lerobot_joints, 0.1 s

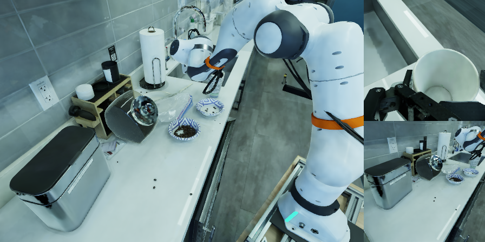R joints -6 29 -4 -96 -59 113 -62, 630 -303 150, -11 -80 -59, -99 14 0, 88. Camera 52 538 650, 54 -54 -64, -71 -71 0
{"j1.pos": -6.5, "j2.pos": 29.4, "j3.pos": -4.2, "j4.pos": -96.4, "j5.pos": -59.0, "j6.pos": 113.2, "j7.pos": -61.6, "grip.pos": 100}

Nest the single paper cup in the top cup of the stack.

{"j1.pos": -5.3, "j2.pos": 29.2, "j3.pos": -2.8, "j4.pos": -95.6, "j5.pos": -58.2, "j6.pos": 110.5, "j7.pos": -61.2, "grip.pos": 100}
